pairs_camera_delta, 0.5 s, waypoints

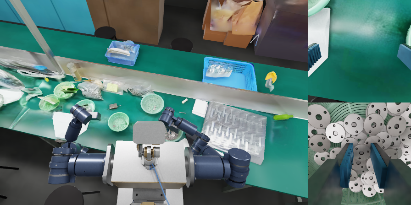R 119 226 1348, 7 57 82, 84 41 -36, 20. L -448 126 1281, 0 28 96, 100 1 0, 92. Camera 1285, 1 -53 -85

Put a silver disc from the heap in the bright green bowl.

R: position x=+1 y=-8 z=-13 rotation rx=-0.3 ry=+0.1 rz=+0.0 grip=-2 | L: position x=+0 y=+0 z=+0
